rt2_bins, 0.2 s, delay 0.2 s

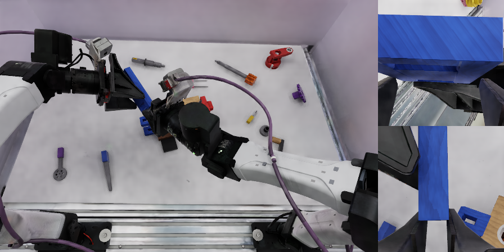R 293 93 217, 69 71 -15, 67 -70 -24, 16. L 312 125 242, 24 -87 -42, -11 -46 88, 65. Camera -2 3 704, 46 -3 -89, 0 -100 3

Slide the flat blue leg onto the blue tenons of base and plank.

0 128 129 128 129 128 128 255 128 127 129 127 127 127 255
